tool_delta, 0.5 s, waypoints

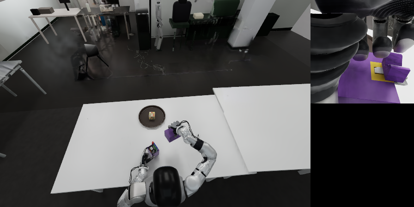R 116 835 423, 5 99 -10, 46 -11 -88, 68, tips -13 -62 135, -13 -146 129, 4 -79 86, 19 -84 84, 33 -87 74. L -52 1001 331, 79 26 55, -57 0 82, 69, tips -18 58 138, -20 142 132, -1 79 85, 14 83 83, 28 83 77. Camera 1062, -1 77 64, 100 2 0

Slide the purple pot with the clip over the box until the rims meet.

R444507471503428490457t500500500i500500500m500500500r500500500 L500500500500500500457t500499500i500500500
